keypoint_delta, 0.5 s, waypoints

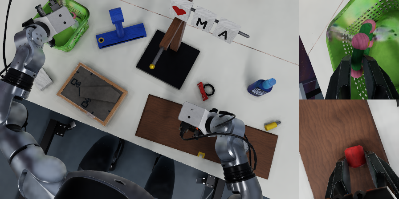R 115 809 94, -45 87 20, 38 -1 92, 24. L -270 753 386, 10 71 70, 42 61 -67, 14. Camera 833, 0 98 19, 100 0 0

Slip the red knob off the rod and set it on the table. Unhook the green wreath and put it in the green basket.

R500500500492500479510500521 L500500500507511488493492510
